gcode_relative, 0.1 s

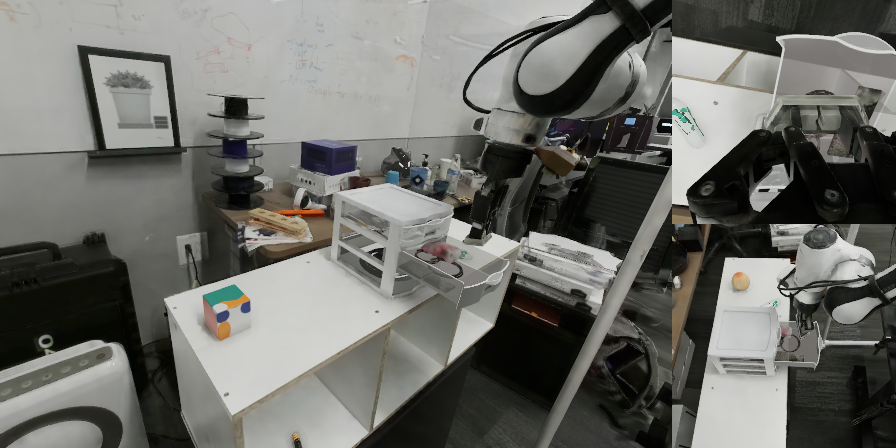R 538 -45 161, 5 2 -100, -22 98 1, 36. Camera 275 537 396, 70 -60 -39, -62 -78 8

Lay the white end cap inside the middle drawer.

G91 G1 X0.4 Y10.9 Z-5.0 A0.0 B0.0 C-2.5 S0.1
